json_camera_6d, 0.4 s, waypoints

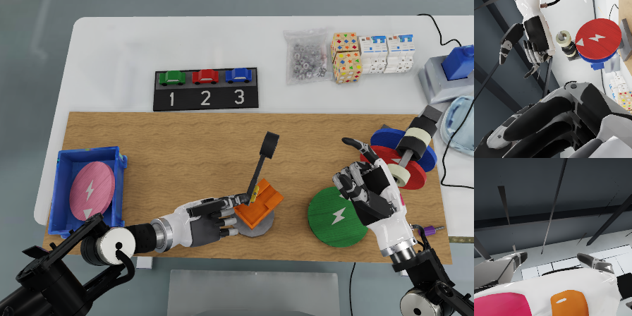R 165 0 577, -67 -55 -49, 22 -78 58, 64, tips -26 104 191, -28 183 198, -32 130 140, -50 131 138, -69 135 136. L 20 68 693, 89 -43 -13, 14 -1 99, 47, tips 25 115 192, 27 179 197, 33 132 139, 50 134 137, 68 137 135. Camera 875, -4 -35 -94
{"right": {"position": [0.165, 0.000, 0.577], "rotation": [0.707, -0.284, -0.648, 0.218, -0.784, 0.581], "gripper": 0.064, "thumb": [-0.026, 0.104, 0.191], "index": [-0.028, 0.183, 0.198], "middle": [-0.032, 0.130, 0.140], "ring": [-0.050, 0.131, 0.138], "little": [-0.069, 0.135, 0.136]}, "left": {"position": [0.020, 0.068, 0.693], "rotation": [0.425, 0.904, -0.052, 0.137, -0.008, 0.991], "gripper": 0.047, "thumb": [0.025, 0.115, 0.192], "index": [0.027, 0.179, 0.197], "middle": [0.033, 0.132, 0.139], "ring": [0.050, 0.134, 0.137], "little": [0.068, 0.137, 0.135]}}

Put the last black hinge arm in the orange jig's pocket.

{"right": {"position": [0.131, 0.005, 0.580], "rotation": [0.320, -0.151, -0.935, 0.175, -0.961, 0.215], "gripper": 0.072, "thumb": [-0.026, 0.104, 0.191], "index": [-0.028, 0.183, 0.198], "middle": [-0.032, 0.130, 0.140], "ring": [-0.050, 0.131, 0.138], "little": [-0.069, 0.135, 0.136]}, "left": {"position": [0.033, 0.091, 0.666], "rotation": [0.515, 0.682, -0.519, 0.542, 0.211, 0.814], "gripper": 0.000, "thumb": [0.025, 0.114, 0.192], "index": [0.027, 0.179, 0.197], "middle": [0.033, 0.132, 0.139], "ring": [0.050, 0.134, 0.137], "little": [0.068, 0.137, 0.135]}}
